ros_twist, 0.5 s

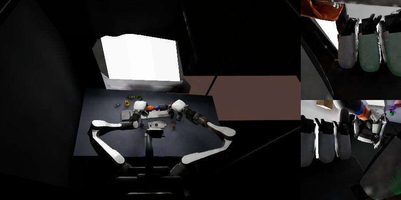R 448 -171 120, -11 56 -82, -86 -47 -21, 92, tips 25 133 70, 27 15 79, 19 75 5, 35 73 -7, 50 72 -24. L 504 36 88, 30 -83 -47, 93 13 35, 44, tips 38 -113 67, 38 -44 70, 19 -76 8, 34 -74 -5, 46 -74 -24. Camera -182 24 1294, 54 -1 -84, 0 -100 1

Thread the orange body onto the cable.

right_twist: {linear: {x: 0.000, y: 0.000, z: 0.000}, angular: {x: 0.00, y: 0.00, z: 0.00}}
right_gripper: {position: 0.095}
right_thumb: {thumb_x: 0.000, thumb_y: 0.000, thumb_z: 0.000}
right_index: {index_x: 0.000, index_y: 0.000, index_z: 0.000}
right_middle: {middle_x: 0.000, middle_y: 0.000, middle_z: 0.000}
right_ring: {ring_x: 0.000, ring_y: 0.000, ring_z: 0.000}
right_little: {little_x: 0.000, little_y: 0.000, little_z: 0.000}
left_twist: {linear: {x: 0.003, y: -0.019, z: 0.000}, angular: {x: 0.00, y: 0.00, z: 0.00}}
left_gripper: {position: 0.000}
left_thumb: {thumb_x: 0.000, thumb_y: 0.000, thumb_z: 0.000}
left_index: {index_x: 0.000, index_y: 0.000, index_z: 0.000}
left_middle: {middle_x: 0.000, middle_y: 0.000, middle_z: 0.000}
left_ring: {ring_x: 0.000, ring_y: 0.000, ring_z: 0.000}
left_little: {little_x: 0.000, little_y: 0.000, little_z: 0.000}
